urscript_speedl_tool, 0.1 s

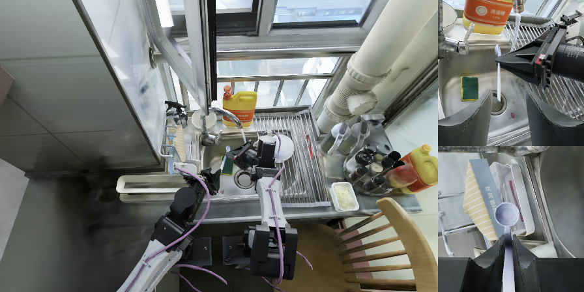R 35 826 436, -51 50 70, 48 84 -25, 8. L -22 749 333, 37 10 93, 88 -37 -31, 35. Camera 982, 0 87 50, 100 0 0

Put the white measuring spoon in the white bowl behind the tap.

speedl(in_tool([0.010, -0.038, -0.018, 0.07, 0.09, 0.12]), a=5) # right
rq_move(249) # right
speedl(in_tool([-0.002, 0.003, 0.001, 0.00, 0.02, -0.06]), a=5) # left
rq_move(153) # left
